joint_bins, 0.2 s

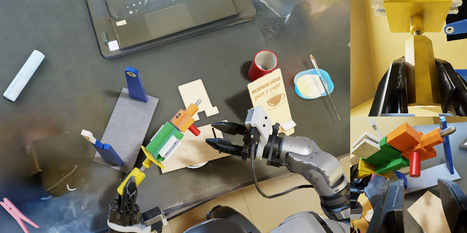R joints 13 -37 -26 -40 65 42 29, 241 -137 192, 71 69 -17, 60 -71 -36, 35. L joints -5 47 -45 -15 76 21 47, 247 53 170, 67 -60 45, 54 -2 -84, 26. Camera 96 35 979, 26 -15 -95, -49 -87 0

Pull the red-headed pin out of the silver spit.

111 134 141 123 133 138 98 109 128 128 128 128 128 128 128 0
